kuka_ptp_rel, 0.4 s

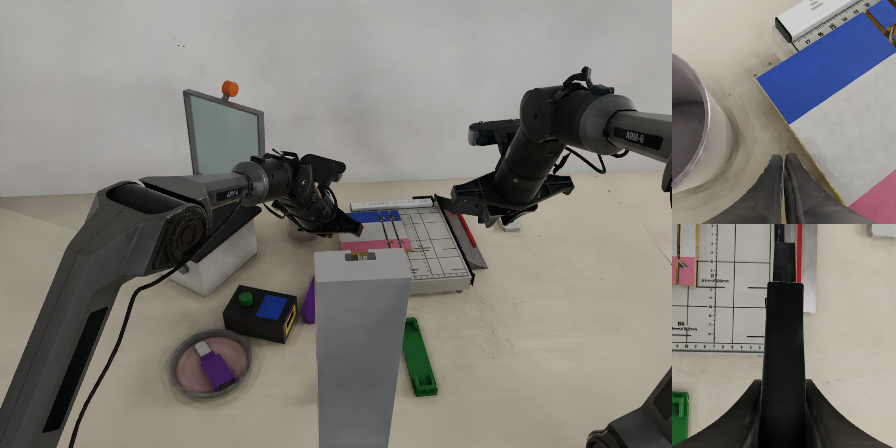R joints 6 88 -65 -2 49 5, 360 -269 137, 36 0 -93, 3 -100 1, 18. L joints -35 138 -110 -1 32 2, 504 -30 13, 46 -31 -83, -55 -84 1, 0. Camera -227 20 603, 78 -7 -62, -9 -100 0

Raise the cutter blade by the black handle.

R: PTP_REL {A1 -0.47, A2 2.30, A3 -6.00, A4 0.51, A5 2.40, A6 -0.79}
R: GRIP(0.0)
